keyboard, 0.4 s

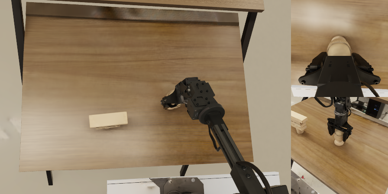R 222 722 133, 1 100 -1, 99 -1 12, 49. Camera 777, 18 96 20, 98 -19 0

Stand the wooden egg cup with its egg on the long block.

> a2 f1 w10 k1 q1 x10
